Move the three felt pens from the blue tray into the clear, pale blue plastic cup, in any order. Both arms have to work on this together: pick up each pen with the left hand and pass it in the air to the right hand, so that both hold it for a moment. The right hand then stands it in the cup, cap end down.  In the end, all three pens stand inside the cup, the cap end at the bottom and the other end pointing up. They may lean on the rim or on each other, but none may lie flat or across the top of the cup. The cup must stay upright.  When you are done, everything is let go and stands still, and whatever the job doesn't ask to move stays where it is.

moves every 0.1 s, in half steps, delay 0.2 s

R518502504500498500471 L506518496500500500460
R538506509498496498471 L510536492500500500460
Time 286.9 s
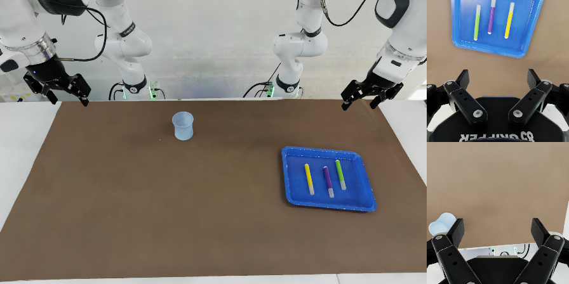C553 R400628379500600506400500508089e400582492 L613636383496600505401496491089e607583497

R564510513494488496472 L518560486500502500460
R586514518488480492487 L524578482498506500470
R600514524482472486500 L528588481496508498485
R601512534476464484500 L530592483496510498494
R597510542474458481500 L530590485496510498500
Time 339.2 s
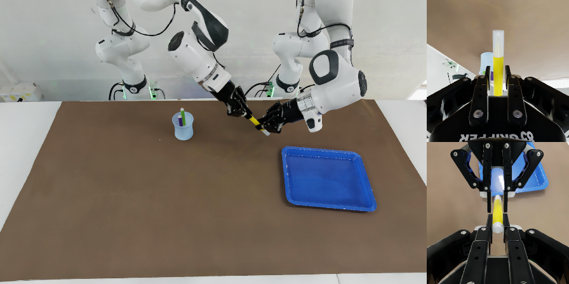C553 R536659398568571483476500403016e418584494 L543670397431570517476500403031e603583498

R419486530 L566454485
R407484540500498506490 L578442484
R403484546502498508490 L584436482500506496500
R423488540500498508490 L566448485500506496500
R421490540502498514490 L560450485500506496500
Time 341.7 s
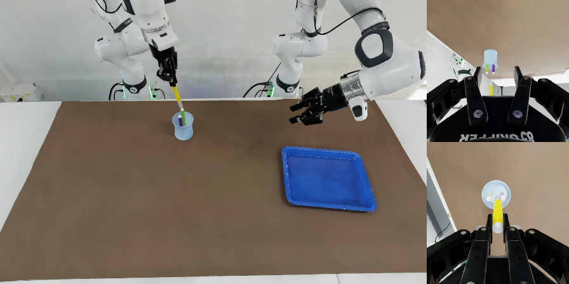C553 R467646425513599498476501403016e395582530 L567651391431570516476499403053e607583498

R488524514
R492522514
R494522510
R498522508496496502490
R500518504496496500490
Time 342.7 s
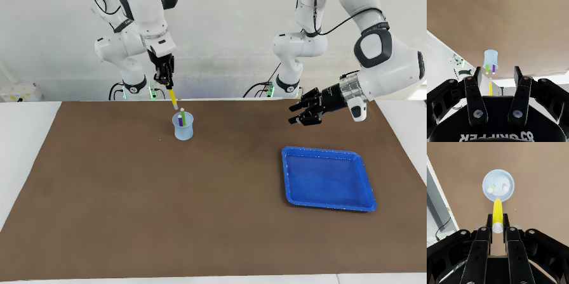C553 R463652427509600500475503403016e395582531 L567651391431571517476500403053e607583497

R508506500494496498490
R508506500494496498490
R508506500494496498490
R508506500494496498490
R508506500494496498490
R506504502494496498490
R504502504
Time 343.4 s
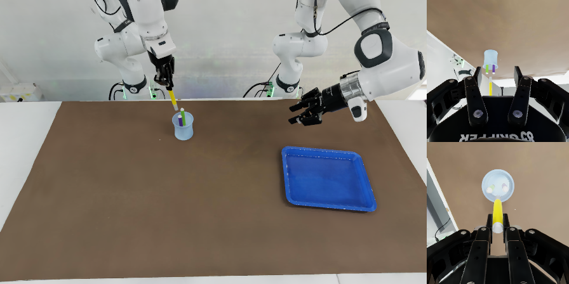C553 R463653427510600500475502403016e395582531 L567651391431571517476500403053e607583497

hold
hold
hold
hold
hold
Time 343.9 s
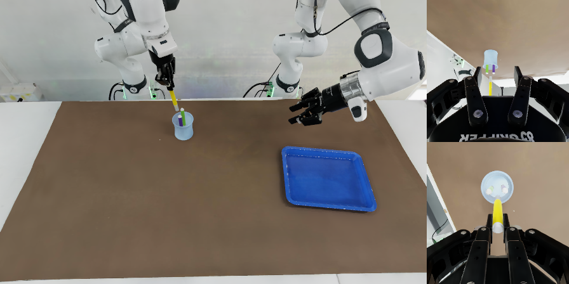C553 R463653427510599497476500403016e394583532 L567651391431571517476500403053e607583497

hold
R504500502
R504500502
hold
hold
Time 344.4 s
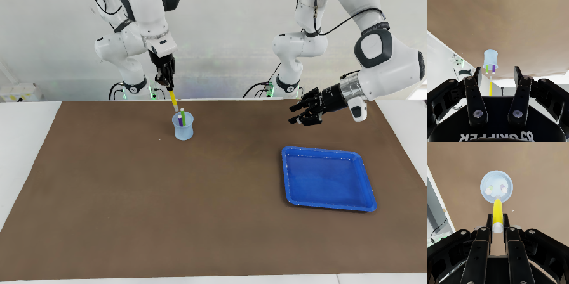C553 R463653427510599497477499403016e395583532 L567651391431571517476500403053e607583497

hold
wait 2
R502518500
R504536500
R508558502
R508570502
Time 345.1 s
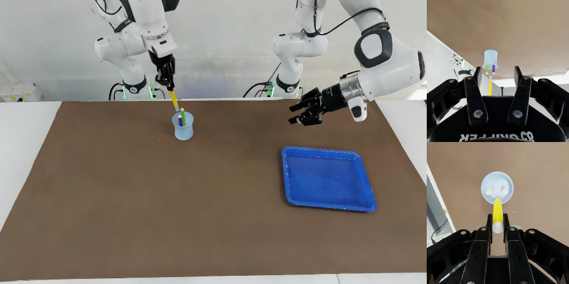C553 R464654427511599497476500403016e395583532 L567651391431571517476500403053e607583497

R508580502
R506584500
R506588500
R508592498
R510592498
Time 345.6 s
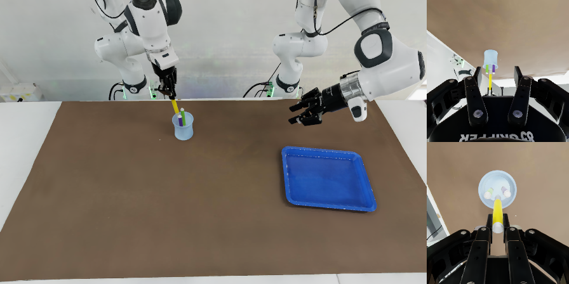C553 R464667428511599496476499403016e395583532 L567651391431571517476500403053e607583497

R510588498
R512574498
R514560498
R516544498
R518534498
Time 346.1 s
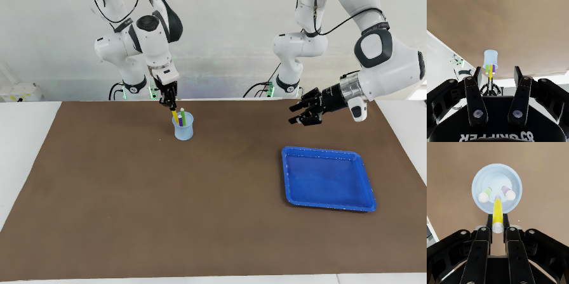C553 R462682428510599496475498403016e397582530 L567651391431571517476500403053e607583497

R518526498
R518522500
R518520500
R518520500
R518516500504496500514
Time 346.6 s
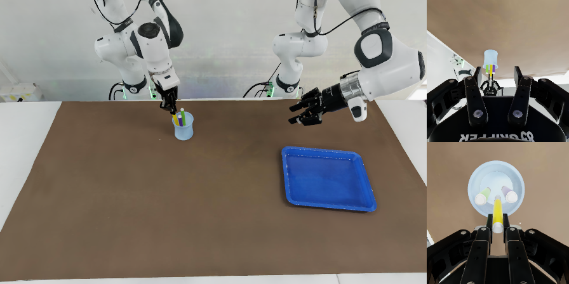C553 R462686428510599496475498403016e397581528 L567651391431571517476500403053e607583497

R518514500504496500513
R516496500504498500513
R514480500504498500506
R508448502
R502418504
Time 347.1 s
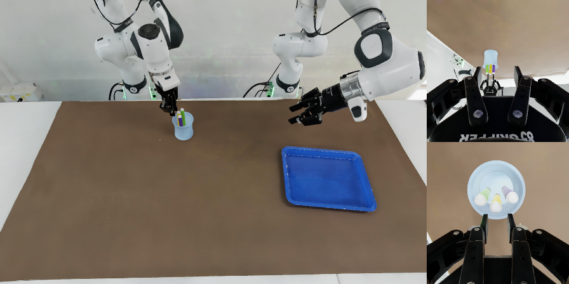C553 R462687428510599496476498403029e397582528 L567651391431571517476500403053e607583497

R484398510502498490500
R468388513500498482500
R458398519498498476500
R453412525498498476500
R459434527498498480500
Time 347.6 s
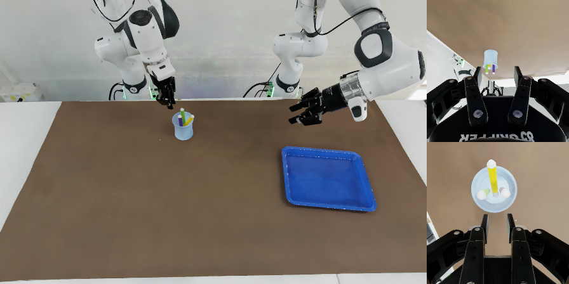C553 R461674427516599494476498403028e394583533 L567651391431571517476500403053e607583497

R467452529500498484500
R477468526502498490500
R486478524504496494500
R494486518506496496500
R498492516506496498500
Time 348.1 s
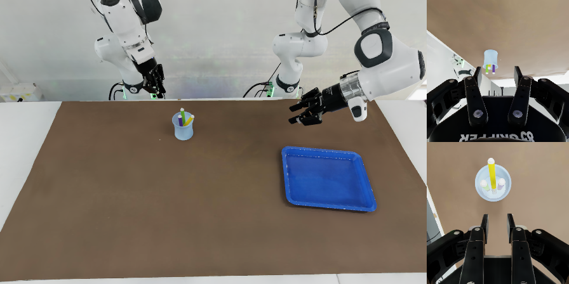C553 R453662428527596491475497403028e387588544 L567651391431571517476500403053e607583497

R500496514506498498500
R502498514506498498500
R502498514506498498500
R502496512506498498500
R502496512506498500500
R502496512506498500500
R502496512506498500500
R502496512506498500500
R502496512506498500500
R502494510
